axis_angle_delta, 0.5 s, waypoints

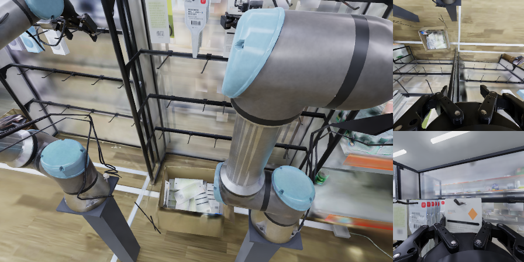R 527 -140 1201, 96 27 0, 27 -96 -2, 84. L 370 395 1145, 48 1 -88, -1 100 1, 87. Camera -346 -122 1453, 71 11 -70, 15 -99 0

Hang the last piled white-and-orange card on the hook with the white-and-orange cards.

right position: 0.8 0.0 0.1; rotation: 0.02 -1.00 0.00 2.5; gripper: 7.3
left gripper: 8.7
